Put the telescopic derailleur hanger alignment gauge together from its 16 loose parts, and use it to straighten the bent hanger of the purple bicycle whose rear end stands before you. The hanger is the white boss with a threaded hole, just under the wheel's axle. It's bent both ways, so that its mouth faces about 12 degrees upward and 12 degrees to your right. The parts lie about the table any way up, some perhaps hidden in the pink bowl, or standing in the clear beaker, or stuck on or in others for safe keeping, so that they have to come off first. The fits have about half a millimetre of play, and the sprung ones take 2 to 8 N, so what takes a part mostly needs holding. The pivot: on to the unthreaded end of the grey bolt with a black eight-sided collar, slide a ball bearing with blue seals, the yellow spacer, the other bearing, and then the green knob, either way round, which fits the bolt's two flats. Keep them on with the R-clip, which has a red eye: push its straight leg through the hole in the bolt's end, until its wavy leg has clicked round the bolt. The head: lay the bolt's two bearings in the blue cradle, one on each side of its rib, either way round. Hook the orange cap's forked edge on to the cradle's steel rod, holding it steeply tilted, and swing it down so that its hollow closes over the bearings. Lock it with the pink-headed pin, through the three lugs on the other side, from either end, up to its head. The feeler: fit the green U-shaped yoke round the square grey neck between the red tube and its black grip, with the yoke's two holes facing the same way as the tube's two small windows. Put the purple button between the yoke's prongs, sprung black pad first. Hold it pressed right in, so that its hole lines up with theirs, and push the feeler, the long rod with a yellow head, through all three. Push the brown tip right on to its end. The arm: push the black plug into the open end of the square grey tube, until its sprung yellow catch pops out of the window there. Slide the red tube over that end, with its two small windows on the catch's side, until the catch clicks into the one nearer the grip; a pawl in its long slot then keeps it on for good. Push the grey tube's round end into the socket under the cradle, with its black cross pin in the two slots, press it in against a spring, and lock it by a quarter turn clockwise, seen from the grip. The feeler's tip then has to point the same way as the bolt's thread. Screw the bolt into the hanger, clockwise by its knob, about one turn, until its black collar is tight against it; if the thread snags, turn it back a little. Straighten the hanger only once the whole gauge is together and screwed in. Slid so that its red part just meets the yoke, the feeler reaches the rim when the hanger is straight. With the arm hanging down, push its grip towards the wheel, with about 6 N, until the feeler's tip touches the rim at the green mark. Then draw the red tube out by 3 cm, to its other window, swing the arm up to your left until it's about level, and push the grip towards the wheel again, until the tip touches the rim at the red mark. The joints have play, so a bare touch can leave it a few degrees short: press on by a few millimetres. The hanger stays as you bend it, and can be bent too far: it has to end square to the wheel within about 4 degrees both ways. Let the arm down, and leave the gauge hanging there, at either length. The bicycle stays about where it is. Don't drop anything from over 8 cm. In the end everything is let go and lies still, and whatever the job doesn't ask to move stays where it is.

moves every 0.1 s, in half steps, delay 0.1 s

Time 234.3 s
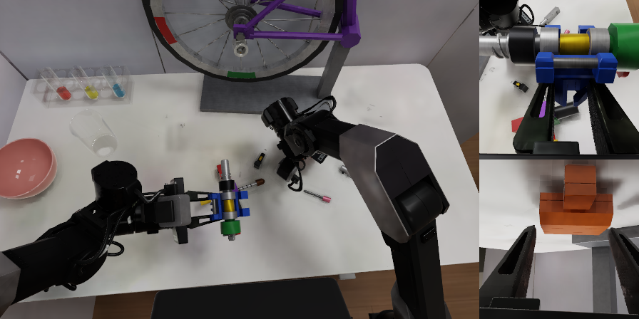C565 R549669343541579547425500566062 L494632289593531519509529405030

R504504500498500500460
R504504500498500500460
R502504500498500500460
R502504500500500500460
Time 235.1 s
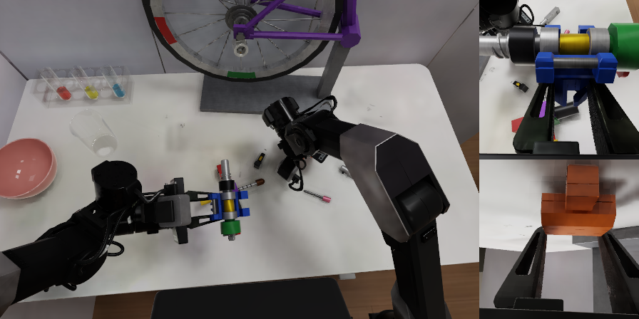C565 R549669343540579547425500566043 L494632289593531519509529405030

hold
hold
hold
R498484500 L505484512504496500490
R496466500500500502490 L509470522508494500490
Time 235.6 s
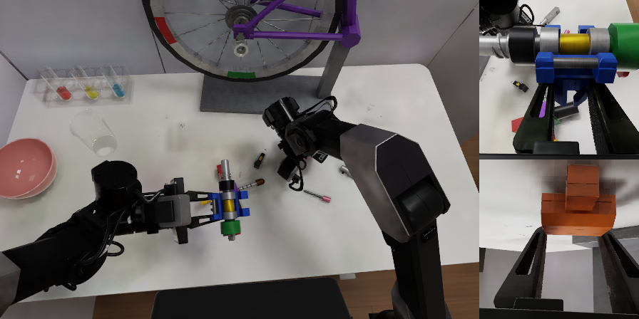C565 R549669343541579546425500566043 L494632290593532519510529405030

R500442500506506508490 L514430543516488499490
R504418502511512513490 L517400555524484497490
R518414495521530525490 L525404565528484495490
R528420491530546540490 L529426568526484495490
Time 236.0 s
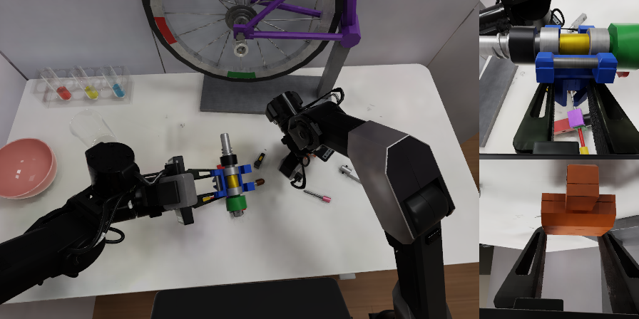C565 R550663341540581543430497571043 L496619299591528531519540410030

R539424480532554546490 L536498572518484497490
R545424474534558548490 L546556575514486497490
R544422470534558548490 L546600571510488501490
R544422466534558548490 L543616562508488500490
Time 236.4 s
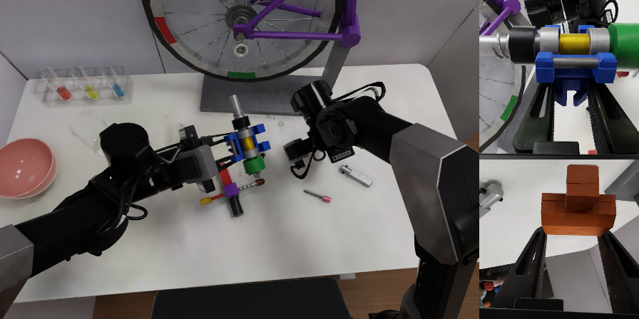C565 R557653337532584543469466589043 L503616313587517545530553421030

R542426462534560548490 L532606548508488498490
R542430460531560550490 L524590533508490498490
R538432458529558550490 L515554517506494500490
R538434456529558550490 L508532506
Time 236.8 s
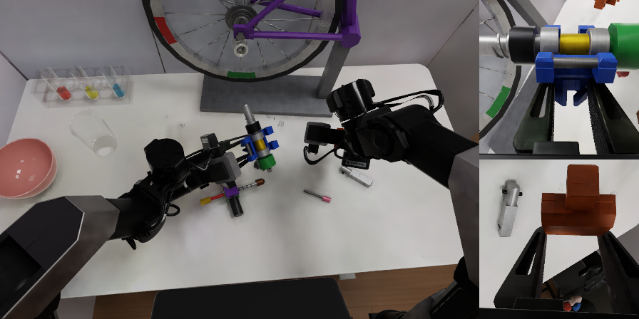C565 R565645329523586546523450583043 L508635322584514552537557426030

R534440454529558550490 L504508502
R532444454528558548490
R504444468525558549490
R475444485525558551490
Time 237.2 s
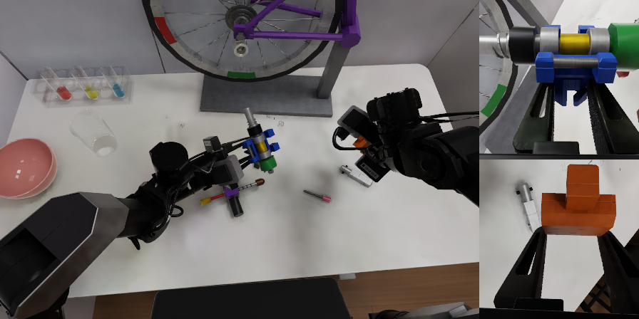C565 R571638321514585550571456555043 L509637322584514553537557427030

R440450501519556551490
R415454514515554551490
R401460515511552551490
R397468511507550550490
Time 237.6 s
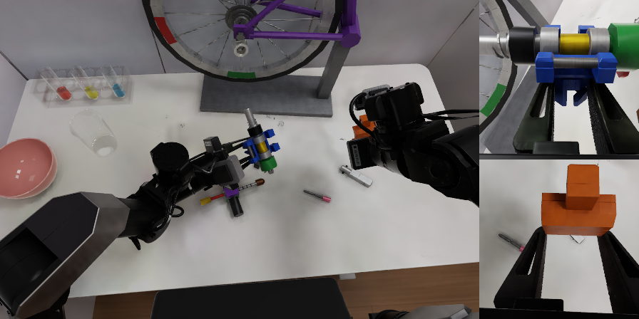C565 R561630320506583555599486510043 L509637322584514553537557427030

R396468503505550550490
R396468499505552552490
R394470490503552552490
R395470482499550552490
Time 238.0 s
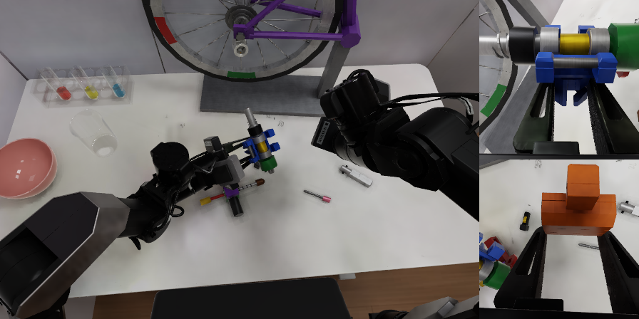C565 R543625321498583556591525467043 L509637322584514553537557427030

R395472474497550552490
R395472470497552554490
R409476469496542544490
R422480468496532536490
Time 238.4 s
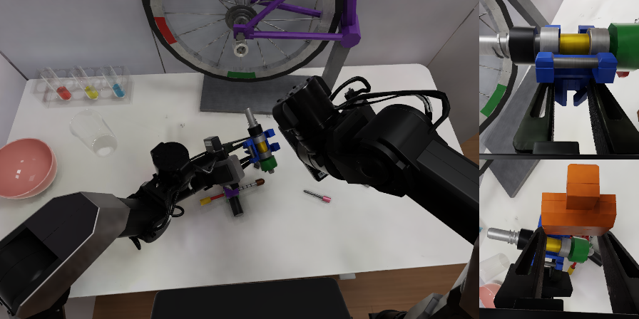C565 R525621316490583555555551434043 L509637322584514553537557427030

R433496480499518522490
R439512489501504510490
R456516496
R470510498
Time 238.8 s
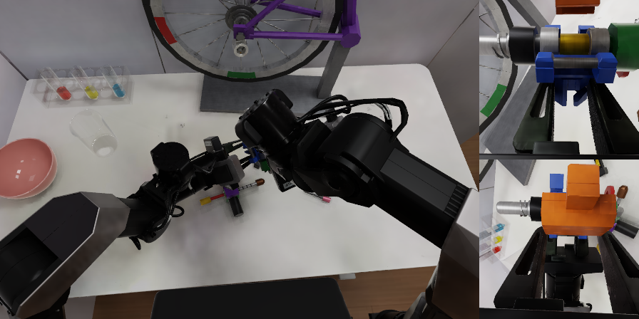C565 R513622313486582555539556426043 L509637322584514553537557427030

R484500499
R490494499
R494490500
R496488500
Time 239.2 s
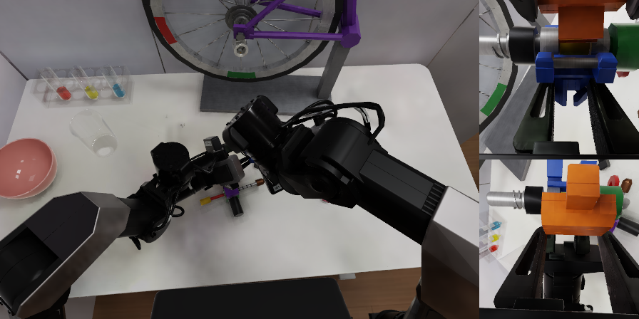C565 R510624313486583554539555426043 L509637323583514554537557427030

R498488500
R498488500
R498490500
R498492500
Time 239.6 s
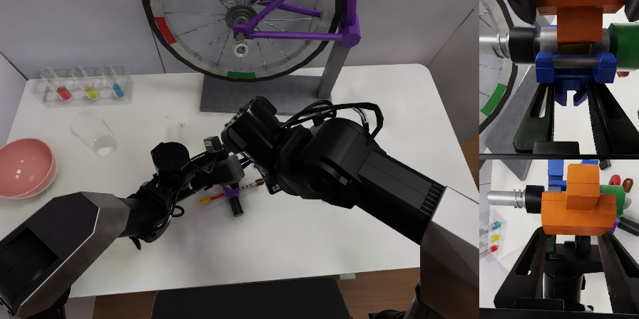C565 R510624313486582555539556427043 L509637323583514553537557427030

R500494500
hold
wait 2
R500500498500502504490
R500500498500502508490
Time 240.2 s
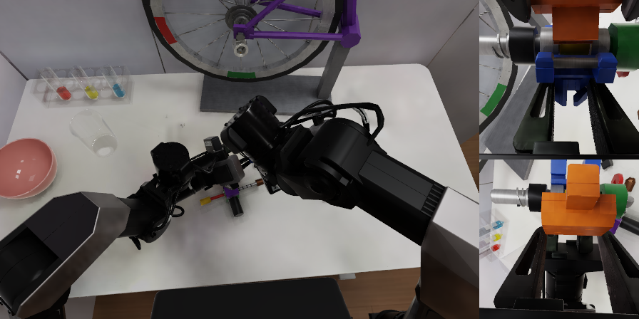C565 R510624313485582556538557427043 L509637323583514553537557427030

R496502496500500506490
R492504496
R494502498
R496504498
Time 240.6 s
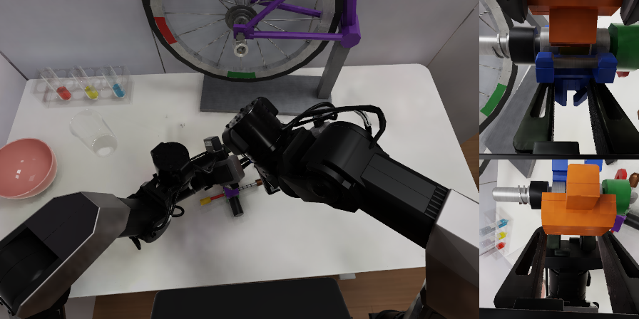C565 R509623313483581556536558427043 L509637323583514553537557427030

R498504500
hold
R504502500498498500490
R510502499496498500490
R504504500
R496502502
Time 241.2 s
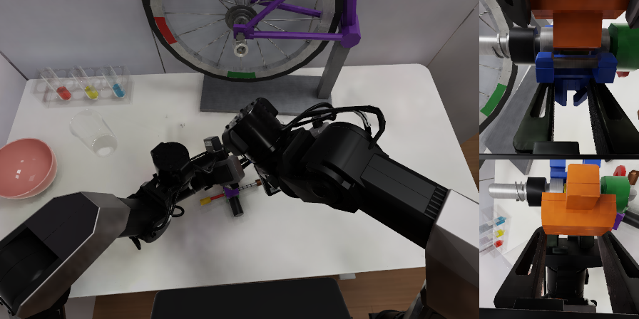C565 R509624312482582555537557427043 L509637323583514553537557427030

R492504500
R494504500
R496504500
R498504500
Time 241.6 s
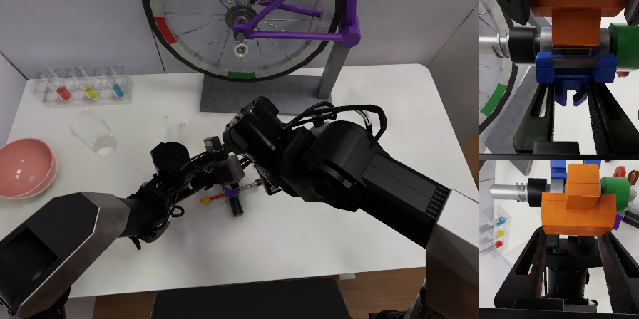C565 R509624312482582555537557427043 L509637323583514553537557427030

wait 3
R504500500
R510500503
R510498503
R500500500
R492502500
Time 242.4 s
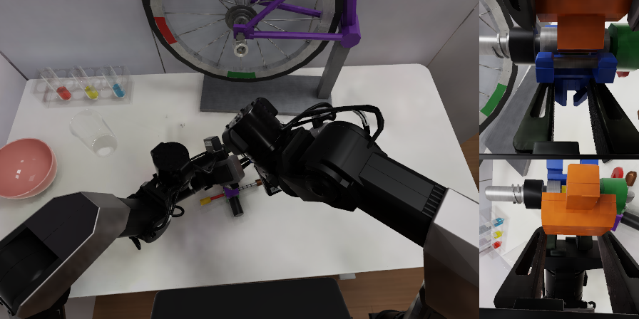C565 R509625312483582554537557426043 L509637323583514553537557427030

R492502500
R494502502
hold
hold
hold
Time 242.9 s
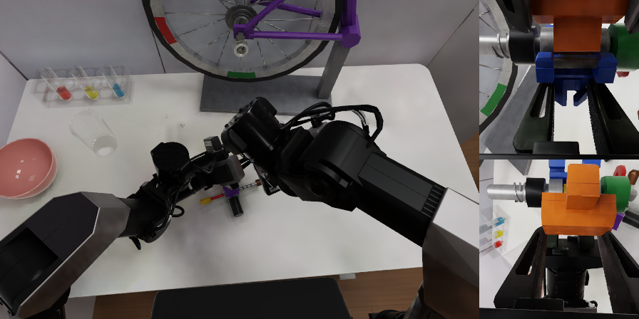C565 R508624312482582555537557427043 L509637323583514553537557427030

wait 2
R498502500
hold
R496504500
R494506500500500502490
R490508499
R490506499
R488508499
